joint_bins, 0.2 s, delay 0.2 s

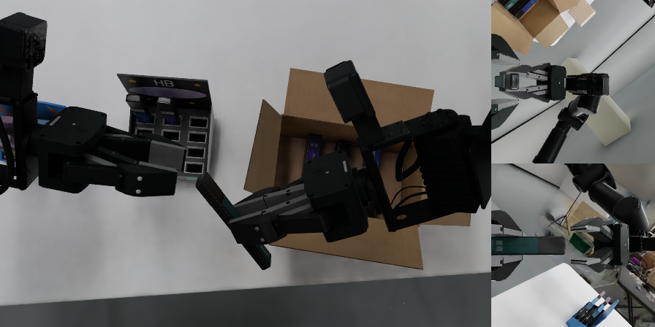R joints -67 -44 73 -96 -97 49 35, 388 24 289, -23 92 -32, 66 -9 -74, 22. L joints -61 52 -63 -85 84 44 -66, 438 103 324, -20 -98 -7, -67 9 74, 41. Camera 326 28 803, 24 -1 -97, 0 -100 0

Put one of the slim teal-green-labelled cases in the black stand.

128 128 128 128 128 128 128 24 130 126 128 125 131 127 133 22
